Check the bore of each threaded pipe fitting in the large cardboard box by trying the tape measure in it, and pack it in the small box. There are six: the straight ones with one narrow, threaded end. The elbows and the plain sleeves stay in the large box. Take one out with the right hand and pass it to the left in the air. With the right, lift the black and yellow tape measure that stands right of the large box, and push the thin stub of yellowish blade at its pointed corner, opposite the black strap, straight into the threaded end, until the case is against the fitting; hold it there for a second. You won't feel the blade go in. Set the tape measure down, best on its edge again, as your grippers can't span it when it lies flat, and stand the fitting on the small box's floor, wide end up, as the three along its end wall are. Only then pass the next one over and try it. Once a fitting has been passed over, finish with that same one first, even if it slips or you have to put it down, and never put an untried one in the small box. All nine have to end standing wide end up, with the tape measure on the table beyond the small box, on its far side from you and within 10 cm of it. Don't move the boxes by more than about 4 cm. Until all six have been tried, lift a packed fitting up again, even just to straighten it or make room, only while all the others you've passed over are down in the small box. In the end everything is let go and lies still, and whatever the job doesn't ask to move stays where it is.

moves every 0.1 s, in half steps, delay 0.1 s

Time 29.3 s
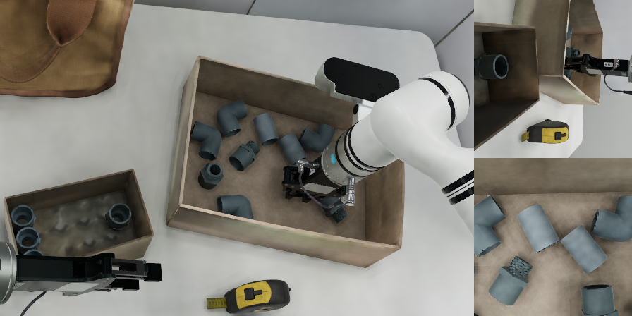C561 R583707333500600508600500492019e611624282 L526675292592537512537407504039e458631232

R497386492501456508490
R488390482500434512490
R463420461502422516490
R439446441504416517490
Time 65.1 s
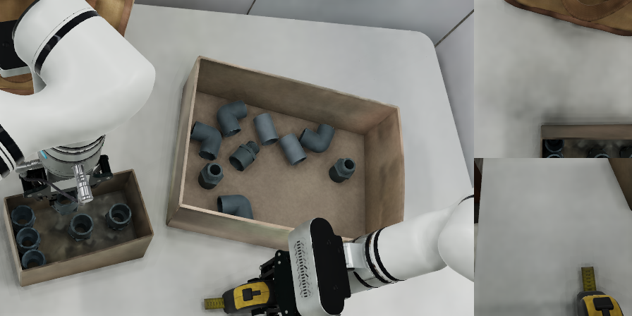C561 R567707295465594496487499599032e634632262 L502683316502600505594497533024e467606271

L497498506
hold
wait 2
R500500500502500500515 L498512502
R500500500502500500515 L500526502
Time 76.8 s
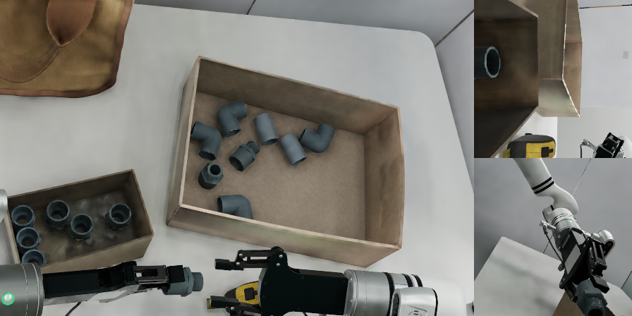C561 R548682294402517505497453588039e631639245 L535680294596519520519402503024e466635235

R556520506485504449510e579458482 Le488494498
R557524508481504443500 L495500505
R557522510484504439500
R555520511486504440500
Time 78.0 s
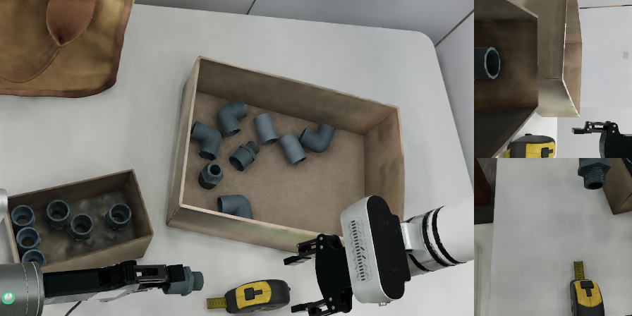C561 R574691297465594496486499599052e646618270 L535680294596519520519402503024e465634235

hold
hold
hold
R496510499
R490522499
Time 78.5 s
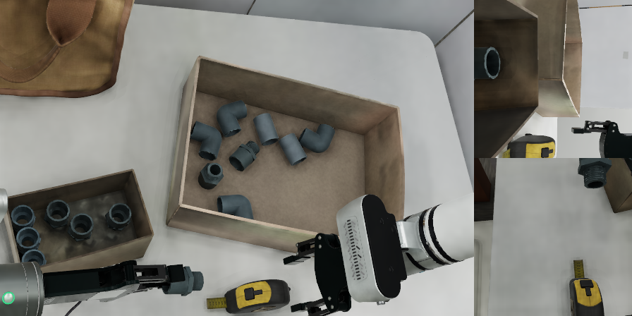C561 R574691297466594495486500599052e645618271 L535680294596519520519402503024e465634235

R480544497
R475562495
R473562494
R473554494
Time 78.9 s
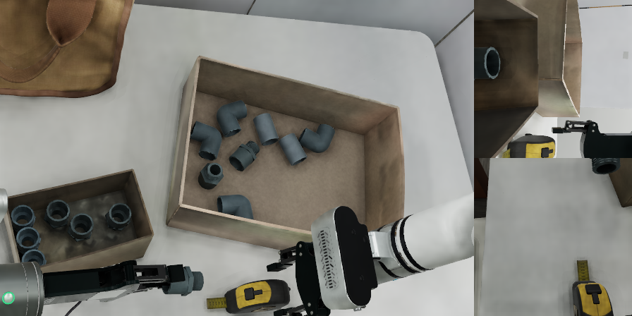C561 R571701296467594495486500599052e641622270 L535680294596519520519402503024e465634235

R480534497
R488520496
R494508501500500502460
R498502500500500502460
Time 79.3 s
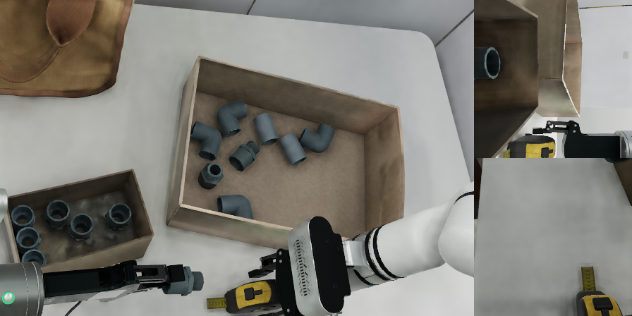C561 R568707296466594495486500599046e638625269 L535680294596519520519402503024e465634235

R498500500500500500460
R498500500500500500469
R498500500500500500469
R498500500500500502469
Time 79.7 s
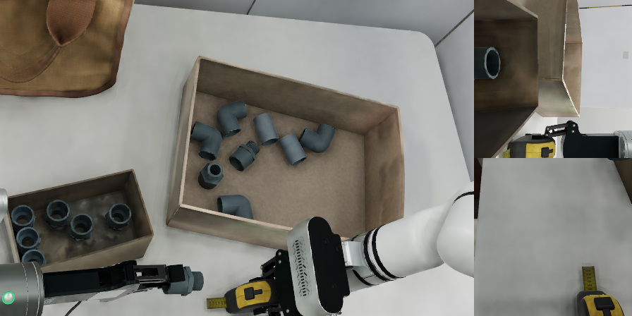C561 R568708296467594495486500599032e638626269 L535680294596519520519402503024e465634235

R498488500
R498476500
R494448503501502506490
R491428507501502510490
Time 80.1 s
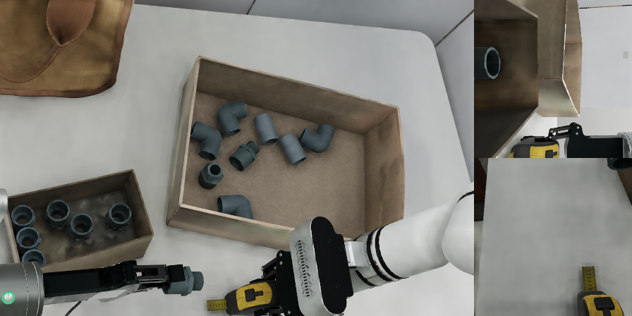C561 R567706295466594494485501599032e639625269 L535680294596519520519402503024e465634235

R487420506498502516490
R487418504498502518490e519488496
R483420504500502518490e513492496
R480430497498502516490
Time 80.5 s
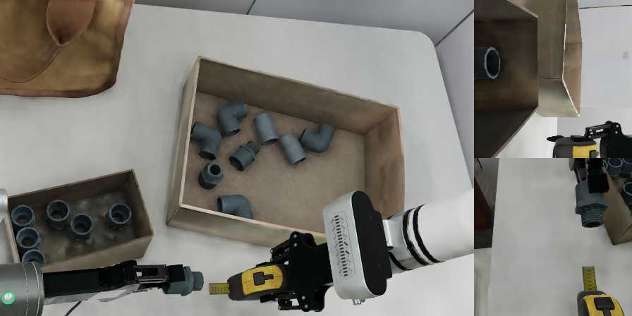C561 R563688296454589495487499599032e643622269 L535680294596519520519402503024e465634235

R482450500499502510490
R486466502499500506490
R492482501
R497492504
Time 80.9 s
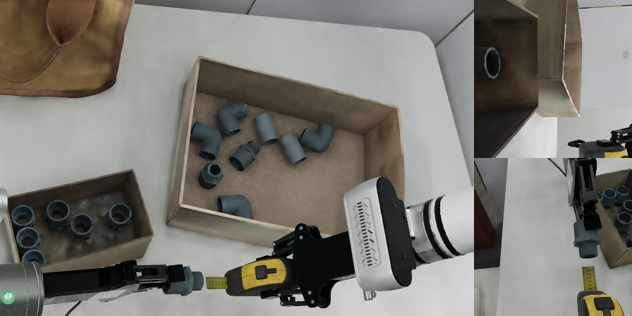C561 R560679295449586493487500599032e644620270 L535680294596519520519402503024e465634235

R499496504
R500496502
R500496502
R500496502
R500498502
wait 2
R494498501
R490496501504498501490
R488498500504496501490
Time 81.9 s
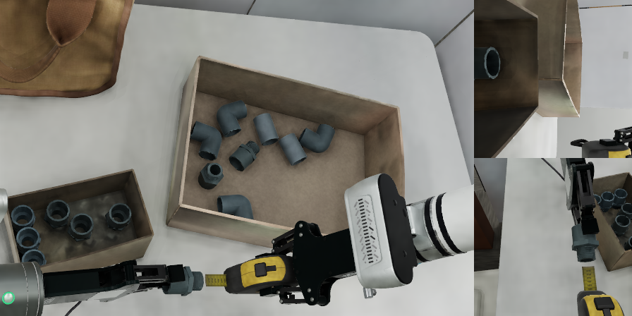C561 R559678296448586494488499599032e643620270 L535680294596519520519402503024e465634235

R486500498
R484500496
R484500496
R484500496
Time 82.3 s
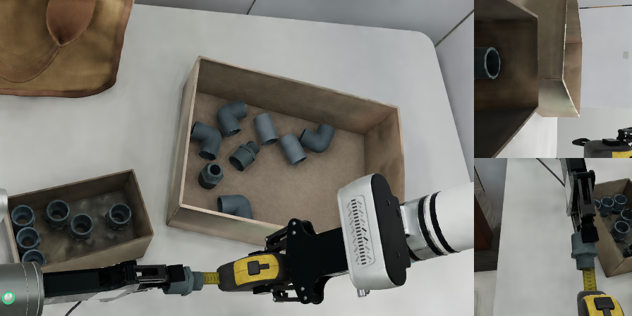C561 R557678296448585495487498599032e642620272 L535680294596519520519402503024e465634235

R486500496
R487500494
R487500494
R485500494
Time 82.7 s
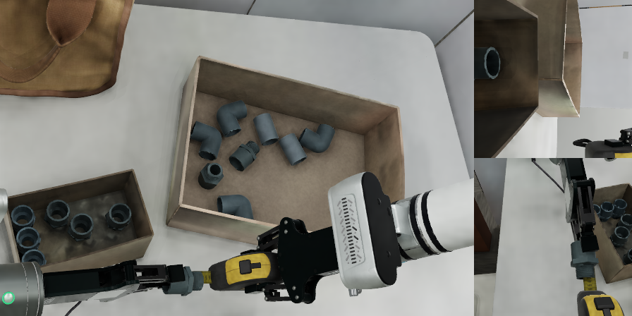C561 R554677296448585495487498599032e640621273 L535680294596519520519402503024e465634235

R487500494
R489500494
R491500495
R491502495
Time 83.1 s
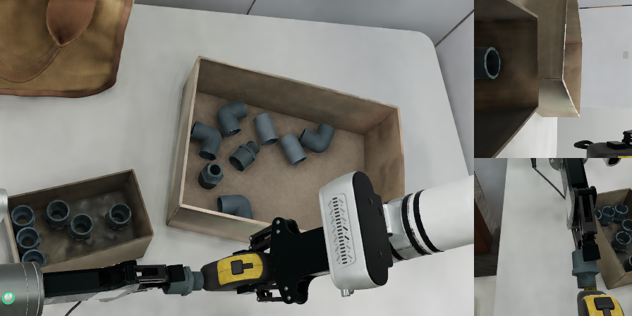C561 R552677295448585495487498599032e639621274 L535680294596519520519402503024e465634235

R491502495
R489502494
R487500494
R500500500
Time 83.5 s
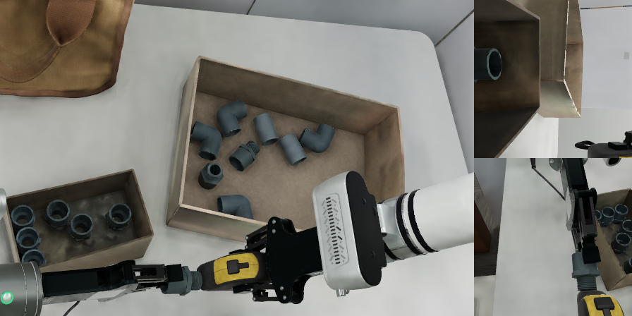C561 R551677296449586495487498599032e638621275 L534680294596520521520402503024e465634235

R500500500500500500490
hold
hold
hold
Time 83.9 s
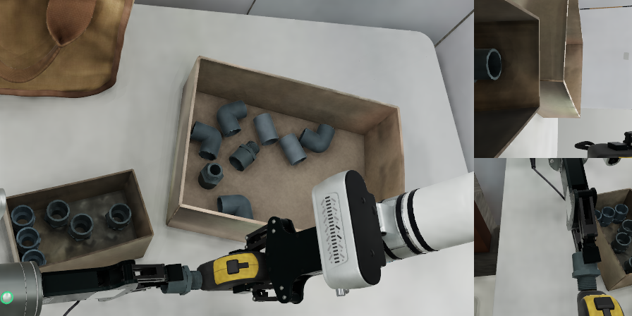C561 R551677296449586495487498599032e638621275 L534680294596520521519402503024e465634235

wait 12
R500500500
R502500500
R518506500
R534510503500498502490
R552532503499500496490 L495500505499498508490
R561552508499502490490 L488504511496498516490
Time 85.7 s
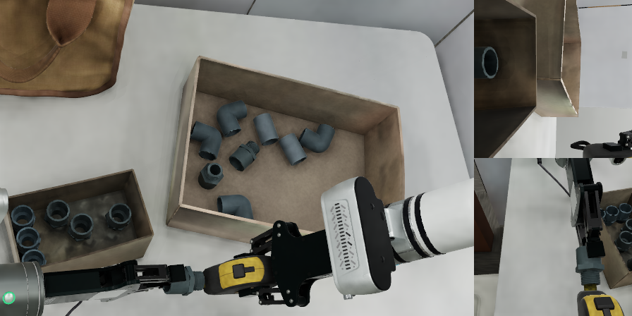C561 R553677295448585494484497599032e640621273 L535679294596519520519402503024e465634235

R556576502500502484490 L475508523491494533490
R547592498501502478490 L465510534489494549490
R537594497501502478490 L458504543492494557490
R529586498503502480490 L454510544490494561490
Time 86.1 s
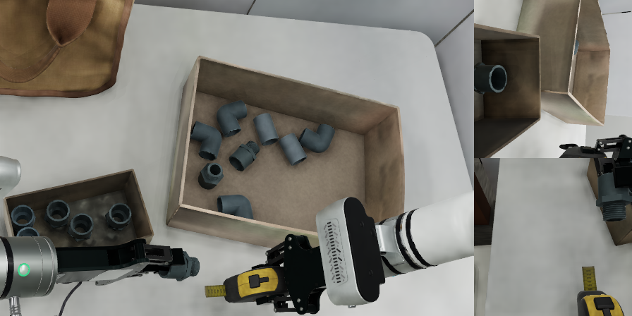C561 R563691296457590495485498599032e641623269 L533679298590539520538408510024e460633230

R522568499502500486490 L457504549492494561490
R514550498499500492490 L455502550494494562490
R510530499e489516488 L457502551494496562490
R508520497e492514487 L459504551494496562490
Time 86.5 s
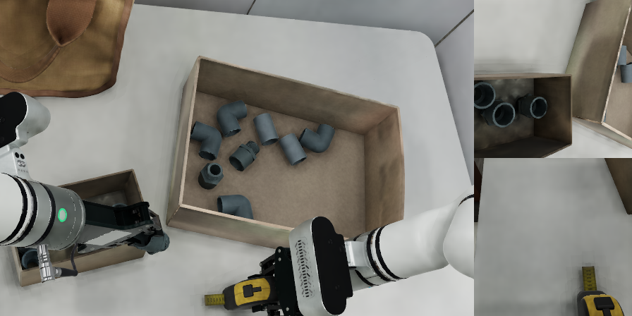C561 R566706296465594497485498599032e638627267 L525681307561578517574437523024e452621245

R506510497 L463502551494496560490
R508504499 L465502552494496560490
R508502501 L469502550494496558490
R510502501 L478498545495496554490
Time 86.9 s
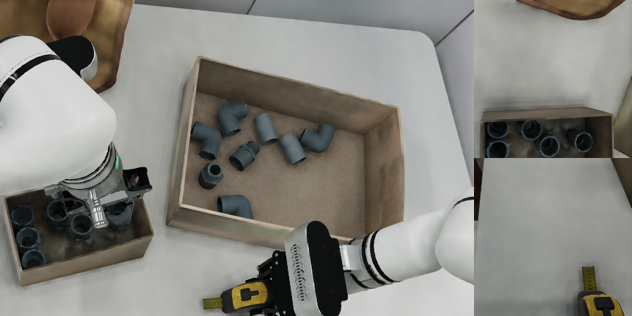C561 R566707295465594496485498599032e637628266 L516683315522597512592475531024e462609266

R510502501 L485498534497496540490
R510502501 L495496524499498524490
R508502501 L495500509500498512490
R506502501 L497498506
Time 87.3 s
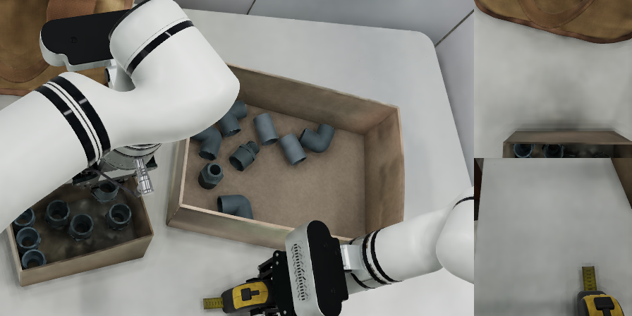C561 R566707295466594496485498599032e637628266 L513683321497599510594499533024e477602277

hold
L497500504
L497500504
L497500504
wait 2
R500500500500500500515 L500512502
R500500500500500500515 L500526502
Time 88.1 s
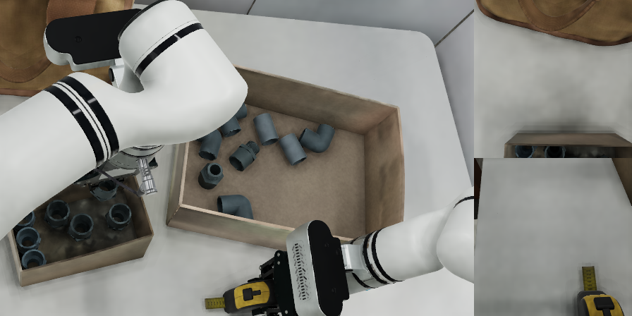C561 R567708295466594496485499599032e637628266 L513683321496599510594500533024e478602277

R500500500500500500513 L500554500
L500574500
R506484501 L500578502
R512468500 L501574504
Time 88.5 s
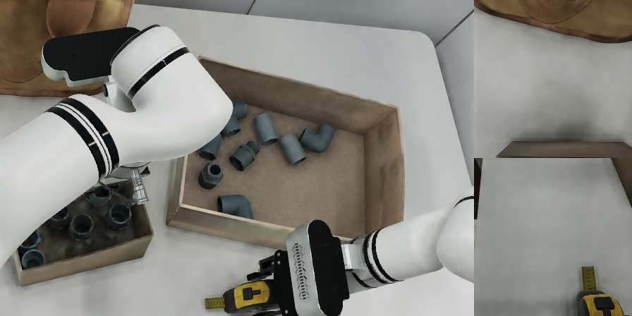C561 R567707296466594496485499599045e637628266 L513694322495599511594501534024e480606275

R516440504506492499500 L500562502
R519422507512484498500 L502550498
R510410513525464493494 L502534498
R504408517536448491494 L502522498
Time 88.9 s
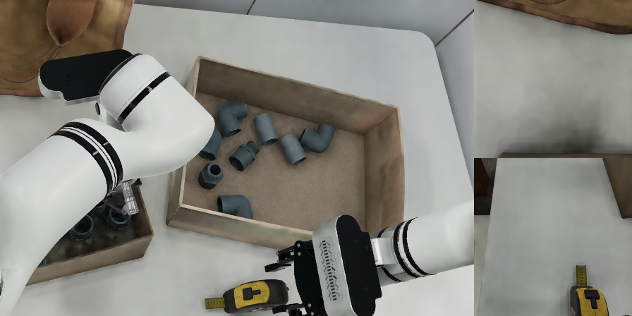C561 R570694296467594500476492597045e641623269 L512705323496599511594501534024e484610274

R490422527542438488500 L502510498498500498514
R488440533545436484500 L500504498498500498510
R479468539543434482500e468476542 L500502498500500500508
R475488547541434479500e463486535 L502500500
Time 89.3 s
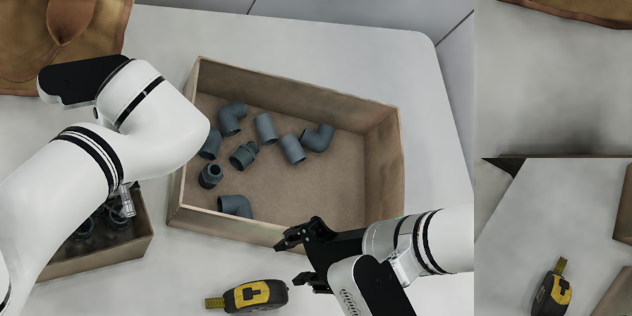C561 R568680302473595515436471571040e640614279 L512707323496599510594500534033e485611274

R470500546539436477500 L500488498
R465502548540436475500 L500476498
R463502550538436471500 L498442500
R463502550537436469500 L496414499
